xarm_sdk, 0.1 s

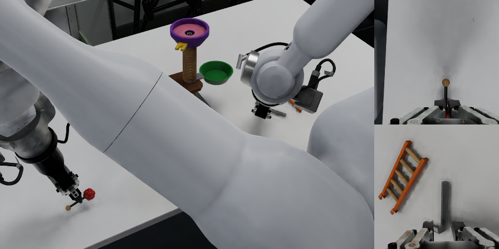R 519 -197 17, 53 -39 -76, -40 67 -62, 21. L 465 277 30, 4 -29 -96, 99 12 1, 3. Camera -211 454 807, 64 -39 -66, -52 -85 0
right.set_servo_cartesian([518.8, -196.5, 16.8, -140.4, 11.5, -140.1])
right.set_gripper_position(205)
left.set_servo_cartesian([465.0, 277.3, 29.9, 179.7, 17.1, 97.0])
left.set_gripper_position(32)

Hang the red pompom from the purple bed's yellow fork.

right.set_servo_cartesian([518.7, -196.9, 16.7, -140.4, 11.5, -140.1])
right.set_gripper_position(212)
left.set_servo_cartesian([464.0, 277.9, 40.0, 179.8, 16.9, 97.2])
left.set_gripper_position(0)
